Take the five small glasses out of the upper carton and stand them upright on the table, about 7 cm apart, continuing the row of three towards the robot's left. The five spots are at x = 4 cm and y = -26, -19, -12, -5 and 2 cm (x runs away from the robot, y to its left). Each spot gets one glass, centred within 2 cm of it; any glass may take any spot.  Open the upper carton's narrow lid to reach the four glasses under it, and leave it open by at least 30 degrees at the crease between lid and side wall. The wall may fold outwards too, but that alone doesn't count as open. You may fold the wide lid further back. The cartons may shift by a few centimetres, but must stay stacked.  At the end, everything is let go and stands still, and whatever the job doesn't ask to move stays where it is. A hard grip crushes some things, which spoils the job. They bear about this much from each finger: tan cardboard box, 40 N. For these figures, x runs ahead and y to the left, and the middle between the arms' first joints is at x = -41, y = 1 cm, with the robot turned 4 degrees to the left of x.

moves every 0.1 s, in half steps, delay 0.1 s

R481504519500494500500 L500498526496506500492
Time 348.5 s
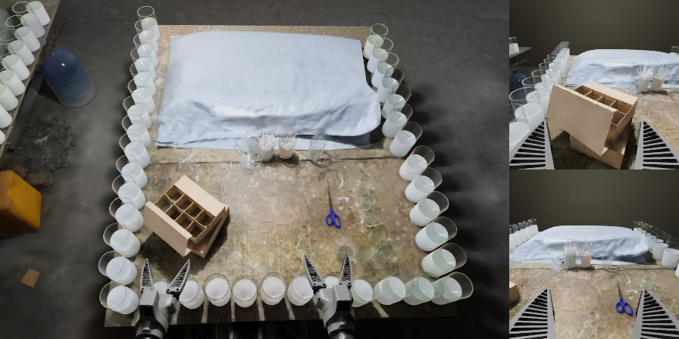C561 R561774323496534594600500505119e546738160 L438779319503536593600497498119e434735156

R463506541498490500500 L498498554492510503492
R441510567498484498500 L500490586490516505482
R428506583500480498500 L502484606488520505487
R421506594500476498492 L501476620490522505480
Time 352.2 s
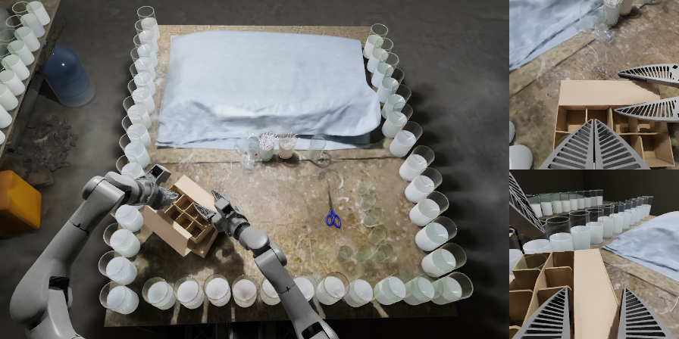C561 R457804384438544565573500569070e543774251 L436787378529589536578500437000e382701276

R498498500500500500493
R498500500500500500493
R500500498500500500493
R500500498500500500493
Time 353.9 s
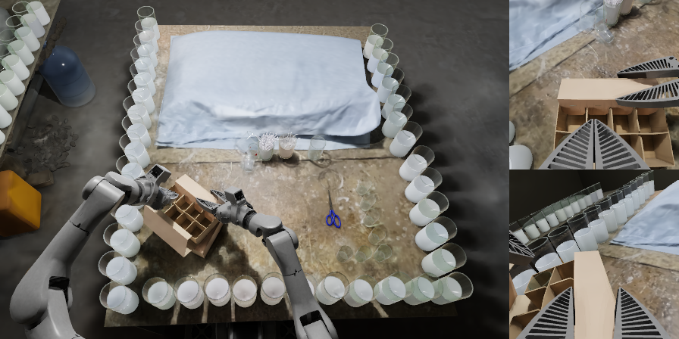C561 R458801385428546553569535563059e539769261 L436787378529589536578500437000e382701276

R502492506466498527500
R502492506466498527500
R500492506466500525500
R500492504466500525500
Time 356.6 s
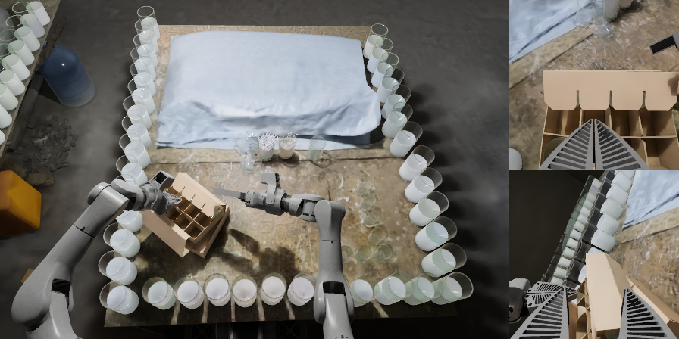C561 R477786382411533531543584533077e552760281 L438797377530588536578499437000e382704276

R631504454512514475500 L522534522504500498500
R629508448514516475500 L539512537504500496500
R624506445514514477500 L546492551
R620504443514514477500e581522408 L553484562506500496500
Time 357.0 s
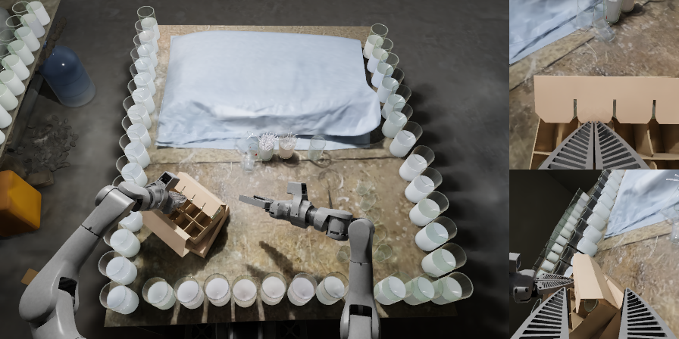C561 R501783374420542544558574535077e570767267 L442802383532586539578499438000e384707279

R620504445514514475500 L557484566506502496500
R622502447514516475500 L559498566506502496500e544500549
R616500445514516477500e582494392 L563502570508502493500
R612502442512514477500e588482381 L557508568508500495500
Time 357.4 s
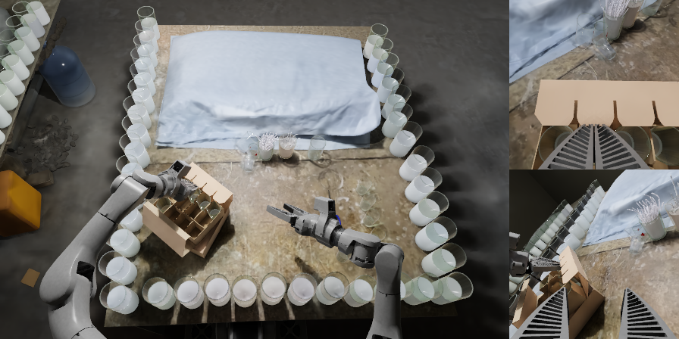C561 R526780365433547557572559536077e584770250 L452801396534584542578499438000e393708288

R618504443512514477500 L555518562
R614502444514514477500 L548512549
R612504444512514477500e549464370 L543498539
R610502442512514477500e542454365 L506460500498502502500
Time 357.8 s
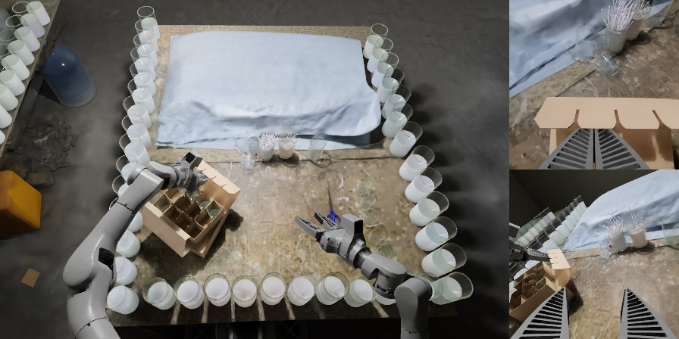C561 R551778356448549569584543533077e596766227 L461804407535583544579500438000e401708296

R616506441512514475500 L473430462494504504500
R612506440513514479500 L436442443485508515500
R612504442513514481500 L417466440480514524500
R612502444513516479500 L416478448480516526500
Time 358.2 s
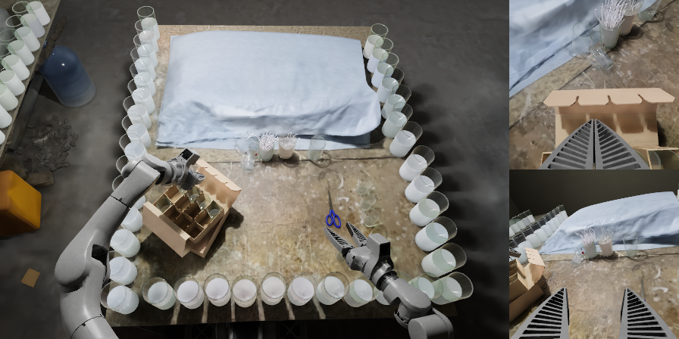C561 R575776346464548580593525527077e599758203 L455796399532588536575500433000e401701296

R614498446514516479500 L417478456480516524500
R610496448515514481500 L421482458480518524500
R609496450513514481500 L427478463482520523500
R591498457509514485500 L431480465484520523500
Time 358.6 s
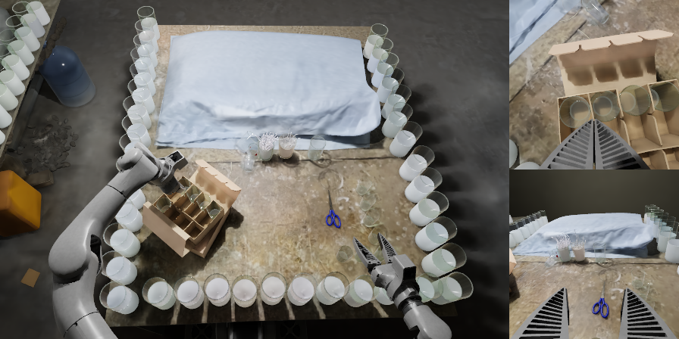C561 R598774336479543588598508520077e592753185 L437796387518597517565501424000e404689298

R574500467507510487500 L433482463482520523500
R541502481505506492500 L439486464484518521500
R517502491 L448486470485518519500
R502502498 L473492484493510511500e520478505
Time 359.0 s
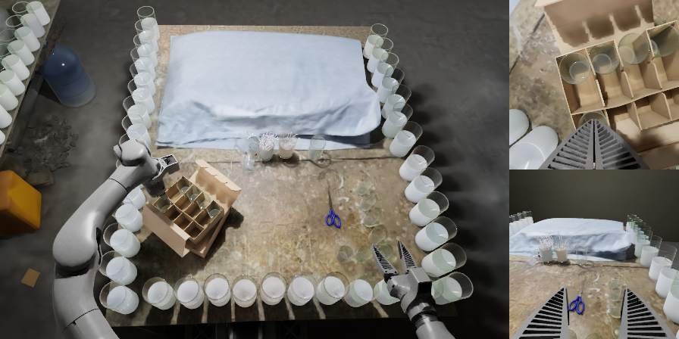C561 R610773331487540591599501514077e587750177 L423795378504600502555500416000e410682300

L496492500e512484503
L503490508
L502496504
hold
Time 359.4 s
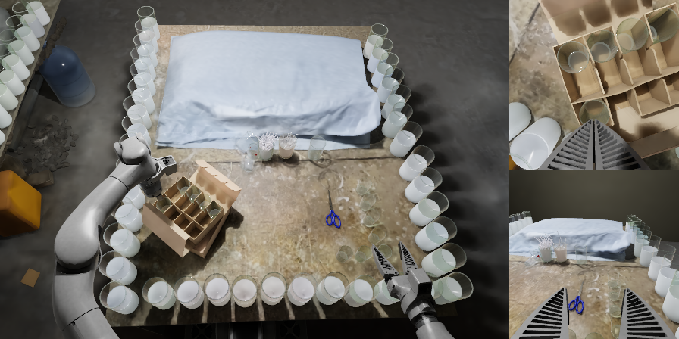C561 R610773331488540591599500513077e587750177 L421794377501600500553500415000e412680301

hold
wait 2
L502520500
L504540500
L506556500
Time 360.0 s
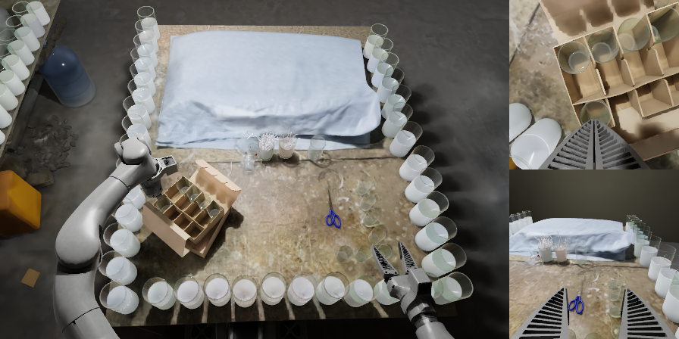C561 R610773331488540591599500514077e587750177 L421795378501600500552500415000e412681301

L506560498498502500500
L504556496
L504550498
L504530498500500498530e512504505
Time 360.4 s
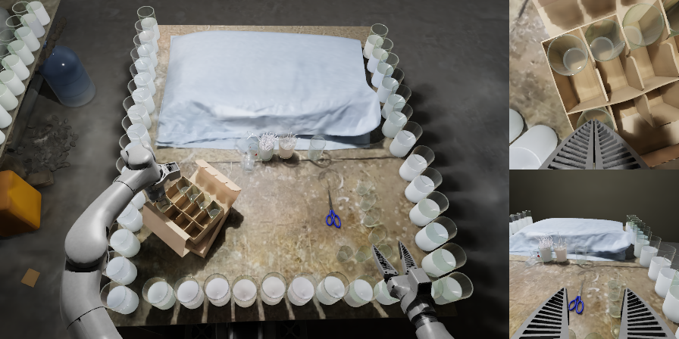C561 R610773331488540591599500514077e587750177 L421806378500600500552500414000e414686303

L504510498500500498530e510492503
L501490508502500500522
L500496504500500500520
L500500500500500500520
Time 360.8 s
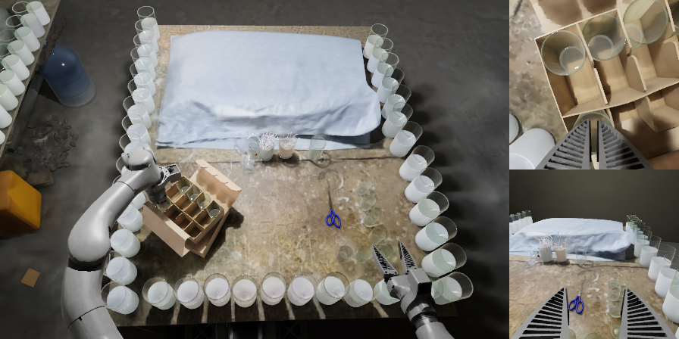C561 R610773331488540591599500514077e587750177 L421808377501600500552499414009e415686303

L502500500500500500520
L500486500500500500520
L500472500500500500520
L500448500500500500520
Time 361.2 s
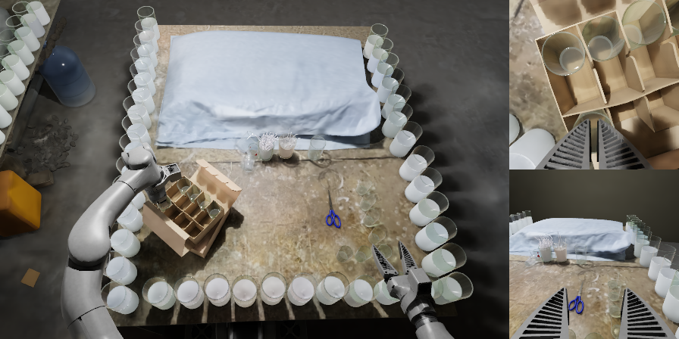C561 R610773331488540591599500514077e587750177 L422806378501600500551499414009e415685303

L496432498500498502520
L494414500500498502520
L494404500500498502520
L494408504502498502520
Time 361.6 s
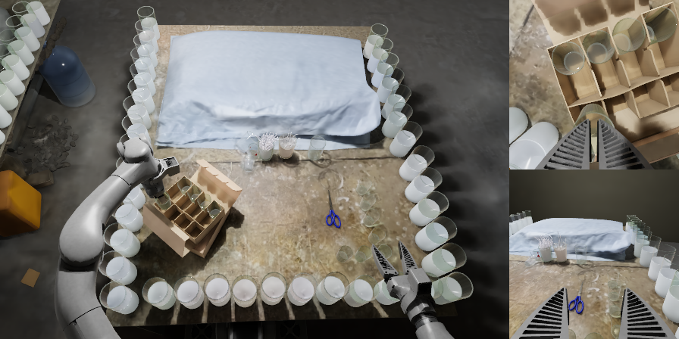C561 R610773331488540591599500514077e587750177 L423793377501600499551498414009e415678302

L494418504502498502520
L492454503500498500520e512464493
L494482502500498500520e512480497
L501490508502500502520
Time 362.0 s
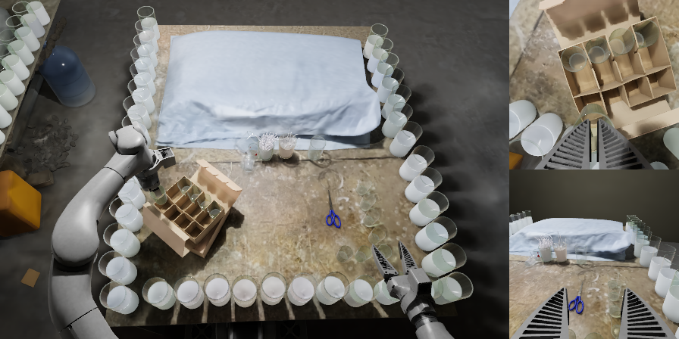C561 R610773331488540591599500514077e587750177 L421781377501600499552498414009e416671300

L502496504502500500520
L500500500500500500520
L498500498500500500520
L500500500500500500520
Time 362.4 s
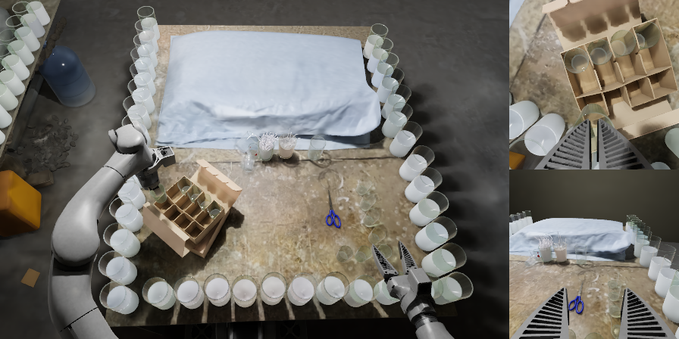C561 R610773331488540591599500514077e587750177 L422780377501600500551499414009e416670300

L525502488500502500520
L551504478500504500520
L583504462500506500520
L599506453500508500520
L612508446500510500520
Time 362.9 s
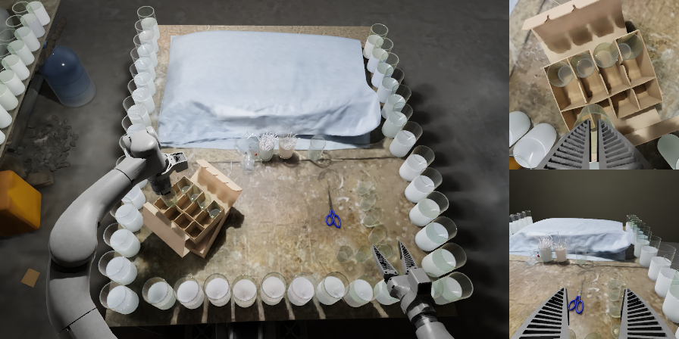C561 R610773331488540591599500514077e587750177 L434781373501600500548499412009e416668299

L616510443500510502520e524486504
L618514437498510502520e537492511
L616508443498510502520
L616514443498510502520
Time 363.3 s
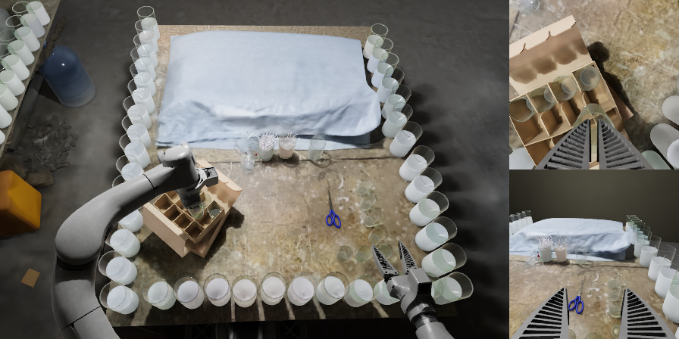C561 R610773331488540591599500514077e587750177 L458782362502600501542500409009e420666300

L614524438498510502520
L614540436498510502520
L612542446500512502520
L611548450500512502520
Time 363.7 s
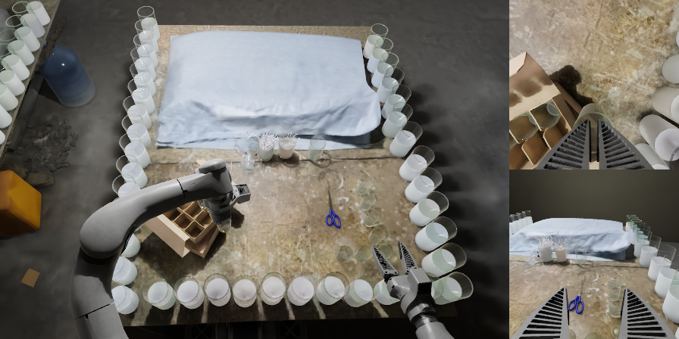C561 R610773331488540591599500514077e587750177 L482787351502600500536499407009e431668303

L610552448498510502520e589522514
L585574456498508502520e577536512
L564594469500508502520
L535606481500504500520
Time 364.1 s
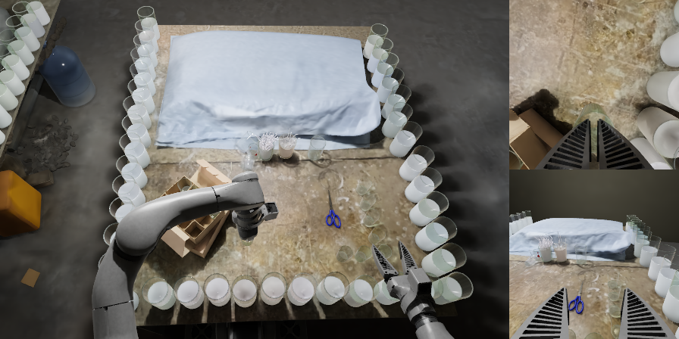C561 R610773331488540591599500514077e587750177 L500799343500600500530500405009e445673306

L517610487498502498520
L505596492498500498520e525544506
L506580494498500498520e528530502
L510554499500500498520
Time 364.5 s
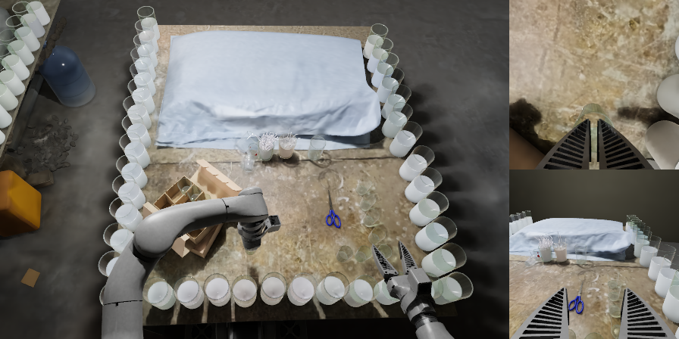C561 R610773331488540591599500514077e587750177 L502818341500600500530500404009e451684308

L508542497500500498520
L504524498500502500520
L502512500500502500520e512500497
L504504500500500500490
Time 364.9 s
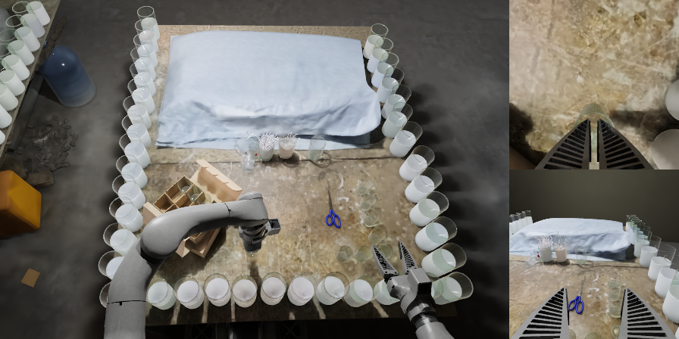C561 R610773331488540591599500514077e587750177 L503825341500600499529499404009e453687308

L506498502500500498490
L504498502502500498494
hold
L504500500
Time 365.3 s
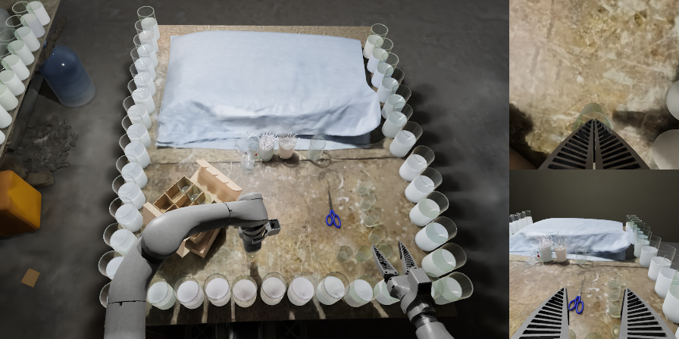C561 R610773331488540591599500514077e587750177 L503825341500600500529500404000e454686308

L500500500
L500500500
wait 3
L498472502
L498444500
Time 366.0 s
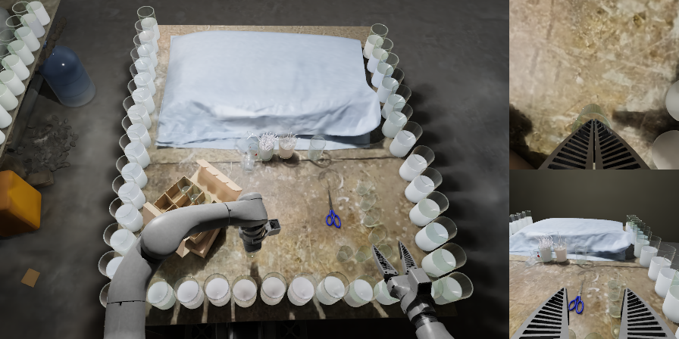C561 R610773331488540591599500514077e587750177 L504824341501600500529499404000e454685307

L487414509500504504500
L471400516503508508500e503416480
L439412545507520512500e502414476
L415428568507532516500
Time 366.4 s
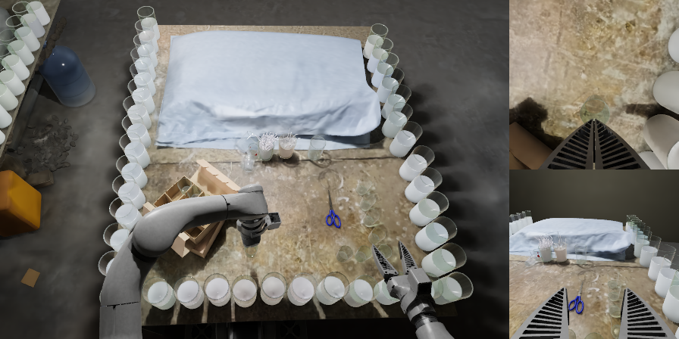C561 R610773331488540591599500514077e587750177 L500809343498600500524501403000e453674305

L408440579507538518500
L407444577509540517500
L405456575509544517514
L403464577507544518507
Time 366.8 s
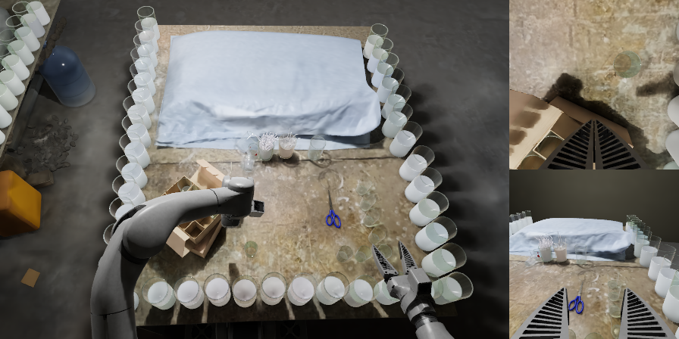C561 R610773331488540591599500514077e587750177 L480799358487599508497507400001e452663301

L403478577507546520508e468488496
L402488579507550520500e462496501
L397498572505548520510
L399496574508548522509
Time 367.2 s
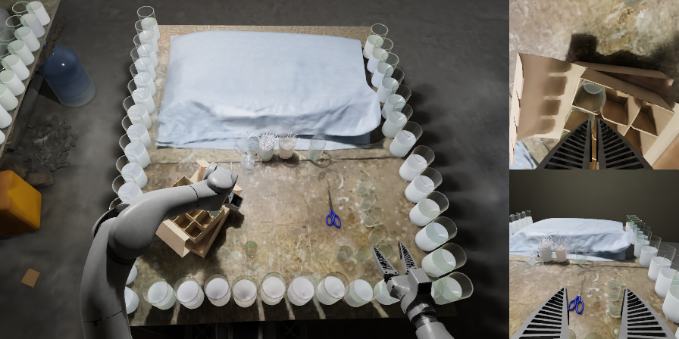C561 R610773331488540591599500514077e587750177 L459795375477595520462510408009e446660300

L405496573507548520512
L411498569507546518508e460506503
L426496558505536516509
L439500543505528512506
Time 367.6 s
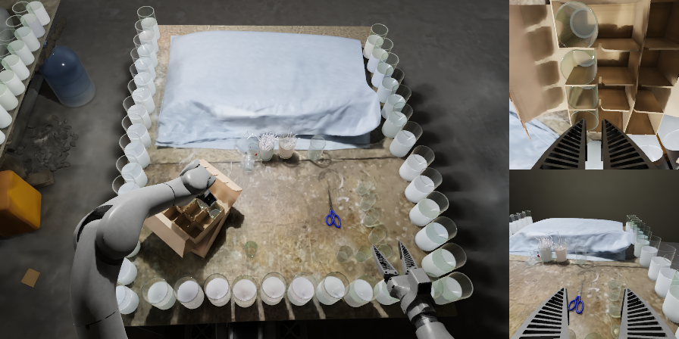C561 R610773331488540591599500514077e587750177 L439794390472590533433506426022e440660301

L470500524502516506500
L490500507
hold
hold
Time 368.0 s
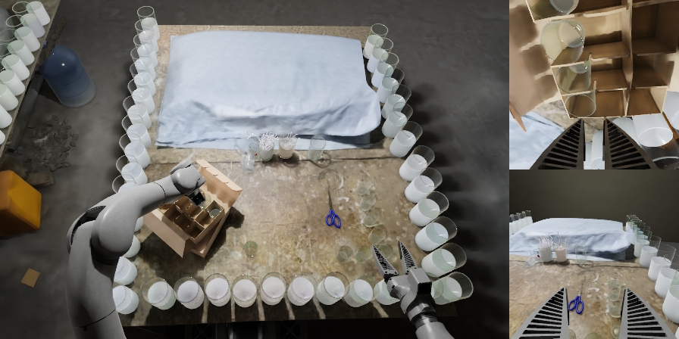C561 R610773331488540591599500514077e587750177 L433794394472588537426505433025e438661301

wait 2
L502518502
L502536502
L502548504
L499550508
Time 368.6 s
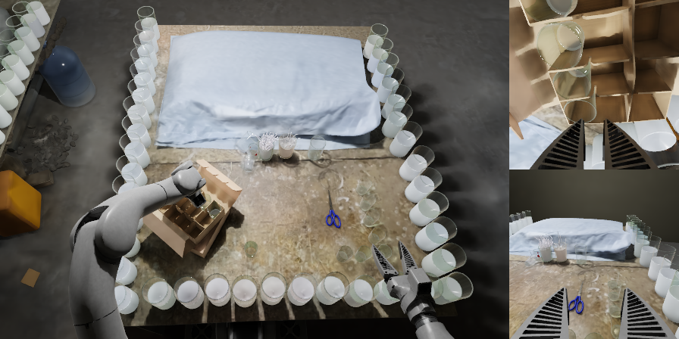C561 R610773331488540591599500514077e587750177 L434798394472589537426504433025e439664302

L495548508
L492546507
L494524504502500500474e490520507
L494504502502500500474e488506501
